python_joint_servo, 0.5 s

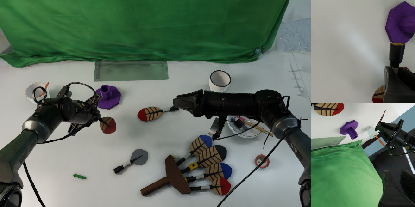R joints 5 100 -66 77 55 103, 378 -65 222, 28 90 -35, -73 43 53, 19. L joints -11 100 -66 -13 35 -51, 403 193 92, 38 -24 -89, 67 -59 45, 10. Camera 12 15 824, 51 -2 -86, -1 -100 2
right.servo_j([0.083, 1.744, -1.152, 1.345, 0.959, 1.806])
right.gripper.move(0.019)
left.servo_j([-0.198, 1.741, -1.145, -0.225, 0.614, -0.883])
left.gripper.move(0.010)

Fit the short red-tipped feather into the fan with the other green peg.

right.servo_j([0.177, 1.832, -1.214, 1.416, 0.878, 1.822])
left.servo_j([-0.400, 1.660, -1.158, -0.526, 0.314, -1.323])
left.gripper.move(0.000)
